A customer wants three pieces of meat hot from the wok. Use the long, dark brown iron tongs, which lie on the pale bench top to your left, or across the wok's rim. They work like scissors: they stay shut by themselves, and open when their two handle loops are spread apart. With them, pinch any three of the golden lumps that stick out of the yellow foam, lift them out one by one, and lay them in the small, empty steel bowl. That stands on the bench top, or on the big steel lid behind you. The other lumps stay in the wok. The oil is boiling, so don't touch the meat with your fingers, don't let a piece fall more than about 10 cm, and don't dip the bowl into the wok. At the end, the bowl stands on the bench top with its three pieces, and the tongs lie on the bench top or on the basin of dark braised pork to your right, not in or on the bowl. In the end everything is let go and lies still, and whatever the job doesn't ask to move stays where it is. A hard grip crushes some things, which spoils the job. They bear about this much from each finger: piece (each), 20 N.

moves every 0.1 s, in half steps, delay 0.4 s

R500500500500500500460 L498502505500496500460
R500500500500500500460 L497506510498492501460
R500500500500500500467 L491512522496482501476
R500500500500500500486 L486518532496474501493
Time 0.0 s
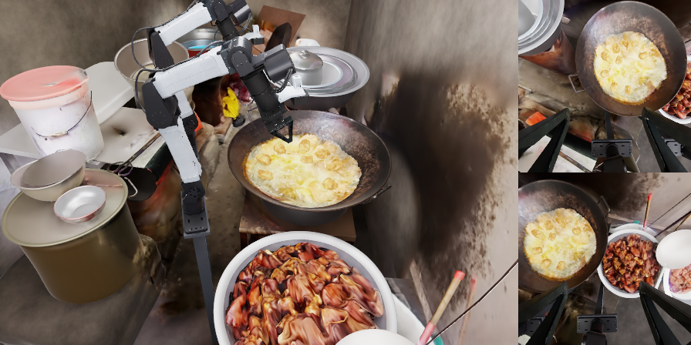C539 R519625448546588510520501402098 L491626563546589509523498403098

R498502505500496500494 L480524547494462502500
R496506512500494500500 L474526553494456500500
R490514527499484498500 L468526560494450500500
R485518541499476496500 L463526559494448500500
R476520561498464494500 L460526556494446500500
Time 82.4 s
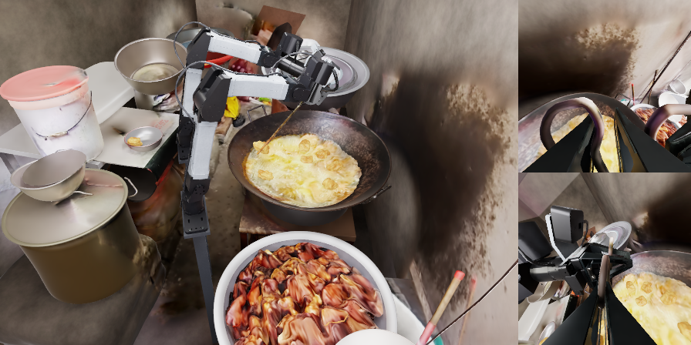C539 R549625526520524595580553470006 L563631533586529458464478410025

R517498482499516503495 L496470499504502492500
R520508485497514503495 L496482501502502495500
R522518490495512504495 L497494503
R519522494495510504495 L499500504
R519522494497510503495 L499500504
R513520495497506503495
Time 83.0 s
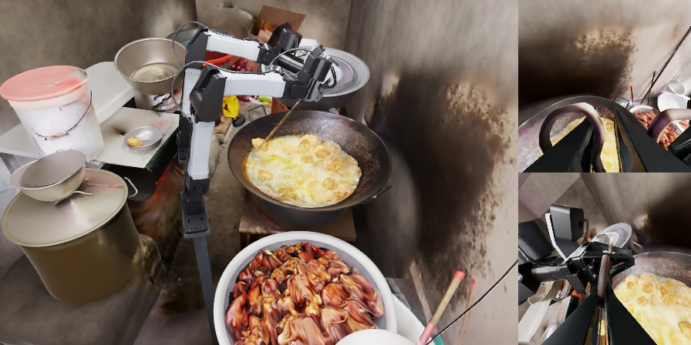C539 R547621525521523595579553470006 L562626532586527458462480410024

R511520496497506503495
R511520496497504503495
R511520496497504503495
R509514501 L496496506500500500500
R506510504499502503495 L493492511501498502500
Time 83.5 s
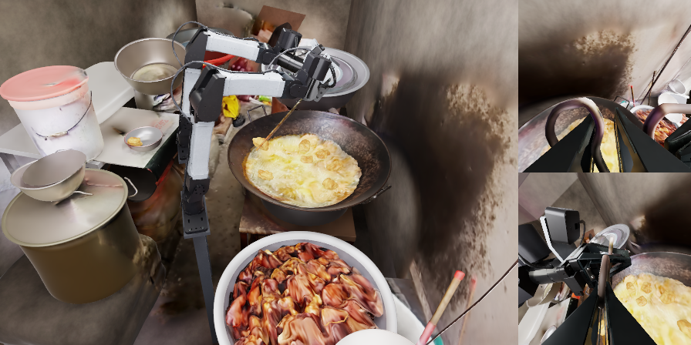C539 R548621525523523595578553468006 L562626532587527458462481410024

R498496518501496504495 L485478524501492504500
R488482532504488505495 L479462539503486501500
R475462551506480506495 L472438560504478499500
R466442569509472508495 L465424577506472500500
R453430586511466507495 L462422591508468499500
R446430590511462509495 L458422595509466501500
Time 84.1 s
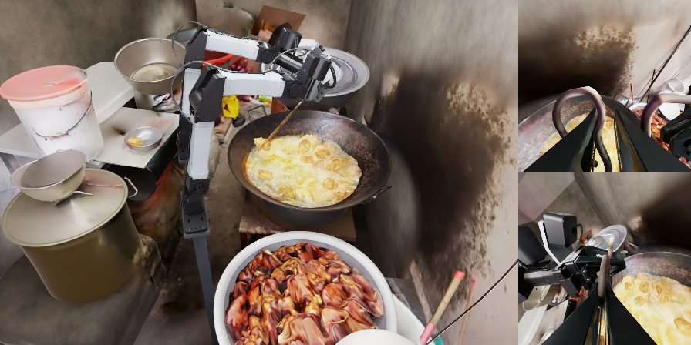C539 R549621525526524594577553465006 L561627532586530457462479410024

R441446588510464511495 L455440591509470501500
R440462584510466511495 L454456588509474501500
R444476572508472510495 L460470573507478502500
R439488569506474511495 L457484572507480502500
R435492571505474509495 L451490572506482500500
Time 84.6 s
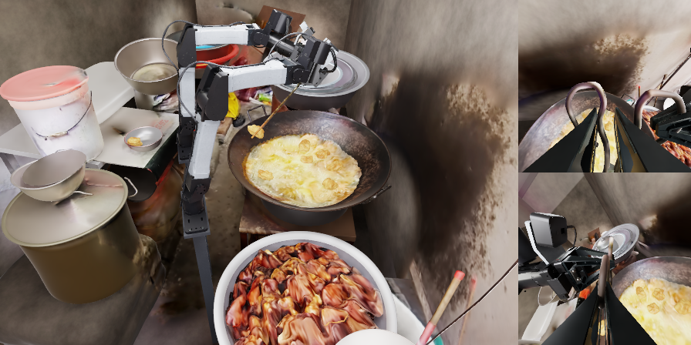C539 R546612534517522596578556473006 L554616545589534470476479405024

R433494576505474509495 L443496574507482502500
R431496576505476509495 L438514572504484505500
R430500575504478507495 L441536569501486510500
R430504573504480507495 L441548569500488513500
R447506556503484508495 L458544550499492511500
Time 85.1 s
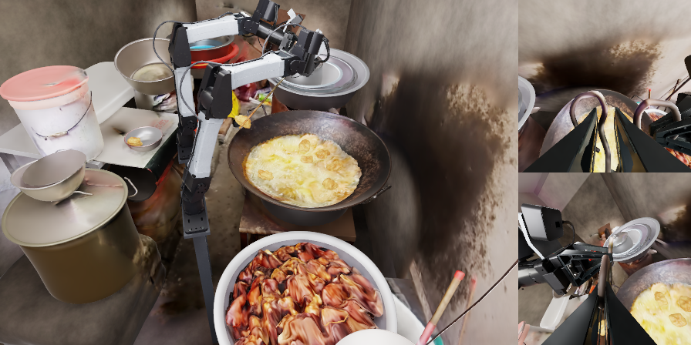C539 R536608548503519598578560486006 L543607561592535484490483402024

R450518557501486508495 L457540548499494509500
R449528562499486511495 L450540551499492509500
R442532571499486509495 L439544563499490509500
R450536557496488512495 L454538545500492506500
R448540558496486512495 L454538543500494506500
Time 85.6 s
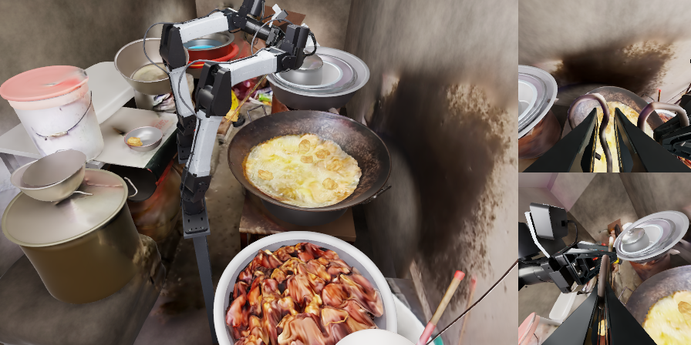C539 R525606559493516598579561496006 L532608573593537493499484401024

R447538562496486512495 L449540549499494509500
R442538571497486510495 L439542563497490510500
R450534557497488510495 L455538547499494509500
R446524559499488509495 L455538543498496507500
R444516559501488508495 L449538547498494507500
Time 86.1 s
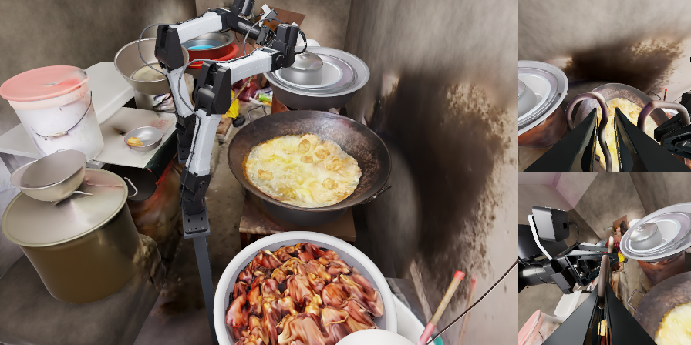C539 R515608570487514598578563501006 L521610584593538499504485401024

R437518568501486508495 L439540561498492507500
R448514558500488506495 L454538545498494507500
R444506557502488506495 L455538543498496507500
R442494558506488504495 L451542548496494508500
R435488564508486504495 L441544562496492508500
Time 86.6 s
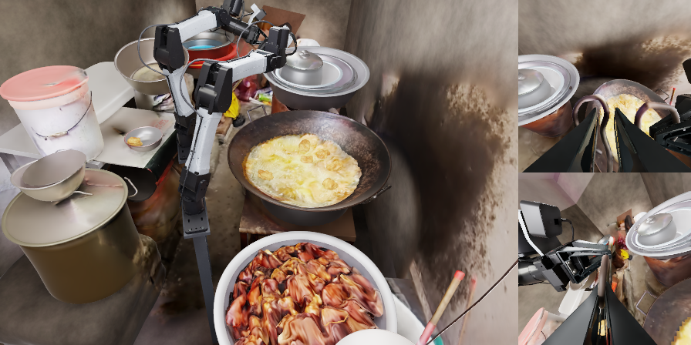C539 R506613580481515597576565505006 L510612595591540505511486402024

R444488551506488504495 L460540550498494507500
R438496547504486505495 L457538547498494507500
R431500547504484505495 L446534546499492504500
R425500553506482504495 L430536556499490504500
R438496540504486505495 L454534539498494505500
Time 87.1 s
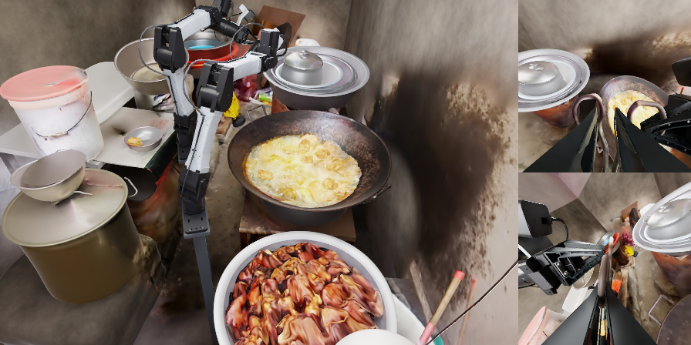C539 R496618591475515596574567508006 L499616604590543510518487402024

R433500533504484505495 L452540531498494505500
R428500531504484505495 L441540531498492505500
R418502532506482504495 L423546535496488506500
R431506528502484506495 L446542523496492506500
R426516525501482508495 L444546517496492506500
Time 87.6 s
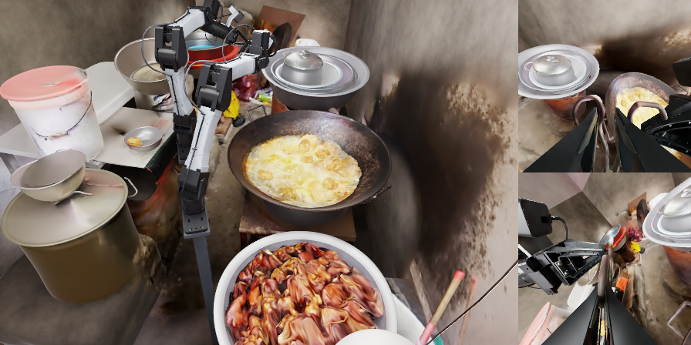C539 R486622598469515594571569513006 L488618612588544516524488404024

R423522522499482509495 L436552516493490504500
R412528522499480509495 L417556518492486507500
R423532516496480508495 L440546510493492504500
R419542517494480508495 L440542510497492503500
R417546518494480508495 L432546511495490504500
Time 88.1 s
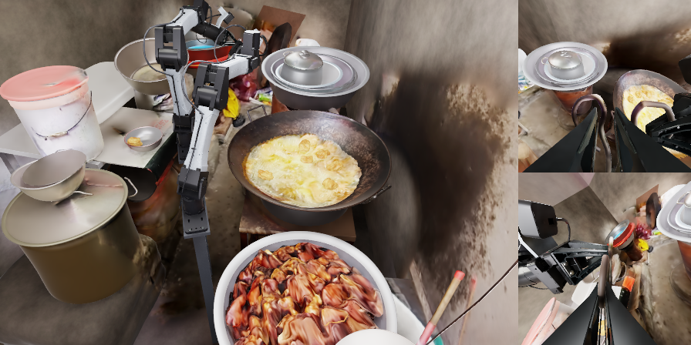C539 R475622602462512592570569520006 L476621617586546524531490406024

R410550520494478508495 L418552513493488504500
R424544518492482509495 L440544510495492504500
R419546515492482509495 L443550511497494503500
R416546514492480509495 L434558512492492503500
R414546515494480508495 L424564513490490501500
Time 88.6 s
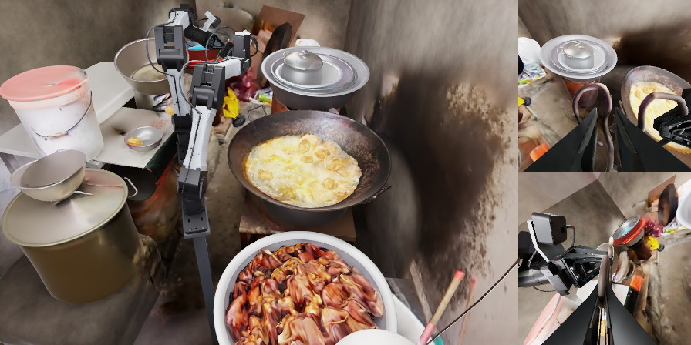C539 R463624605454509589567569527006 L461626620582548531541490409024

R410560510492482509495 L427574508490494501500
R410570503492484509495 L434582504492498503500
R426582494491490510495 L451592493494504502500
R445586487490496508495 L470596487496508501500
R467566490489500506495 L487574486496508499500
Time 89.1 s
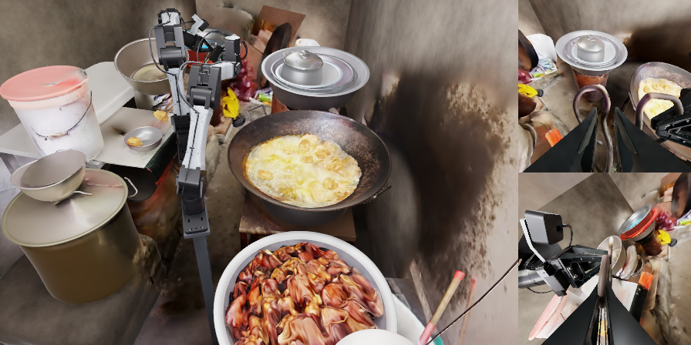C539 R449628608447508584563571533006 L447630622578550539548493413024

R480546490493504504495 L495568485497508497500
R483524489 L497564486497508497500
R480522486501504504495 L499566484494508496500
R478512486 L498554488495506498500
R476500487501500504495 L498552488492506496500
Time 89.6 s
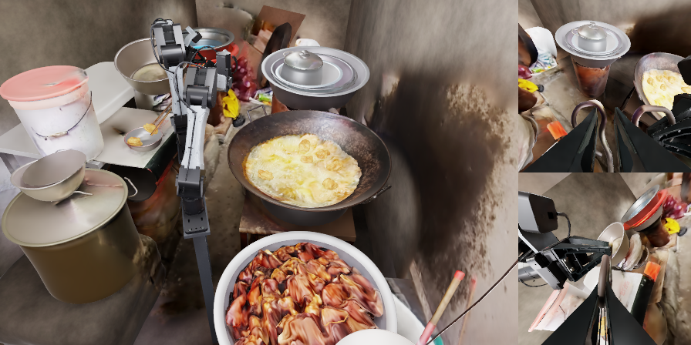C539 R439644606443510582559574532006 L439641621577552537547494412024

R475488488 L498550488492504496500
R475488488503500503495 L498550488492504496500
R476486487 L498550488490502497500
R476482487 L497546491492502496500
R476478485506498500495 L497546491490502495500
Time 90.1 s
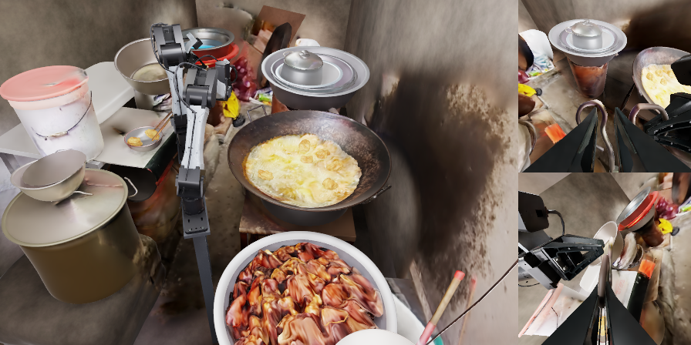C539 R440652604447511584561574529006 L439647619578551535542497409024

R474476486506496500495 L496546489490502495500
R475474488506496500495 L499540490490500495500
R473472490506494498495 L499536490490500495500
R471470491506494498495 L497530492490498495500
R471468491508494497495 L497530492490498495500
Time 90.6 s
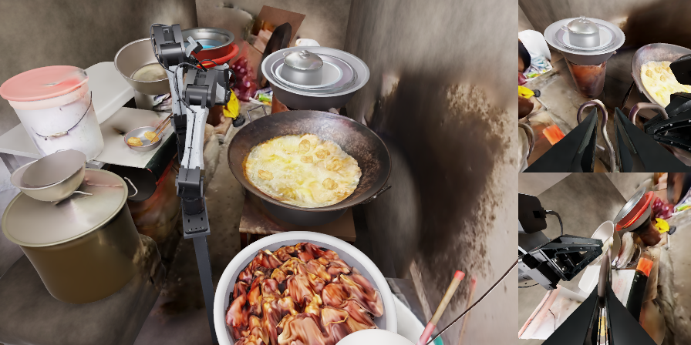C539 R440656603450511586561575526006 L439651618579552533540498408024

R471468491508494497495 L497530492490498495500
R473466490508492497495 L497530492490498495500
R476466491508492497495 L498522494492498496500
R483472493506494500495 L499514498
R490476495504496501495 L501506497
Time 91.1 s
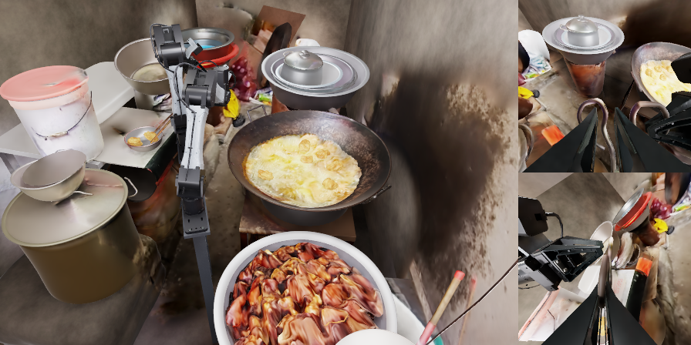C539 R440657603451511586561576525006 L439652617579551532539497408024

R492480496 L502504499
R497490499
hold
R508506504
R508506504
